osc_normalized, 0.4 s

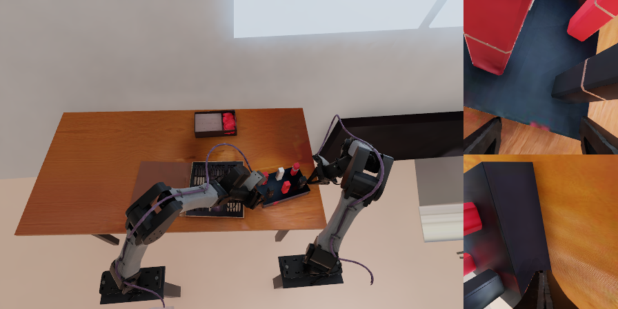R 312 -377 30, -4 67 -74, 1 -74 -67, 0. L 264 -158 45, 10 -72 -69, -80 -47 37, 57. Camera -92 -30 986, 50 -3 -86, -8 -100 -1

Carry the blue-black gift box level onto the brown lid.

[-0.036, 0.078, 0.020, 0.058, 0.024, -0.005, 1.00, -0.004, -0.050, 0.038, -0.063, -0.021, -0.033, -0.26]
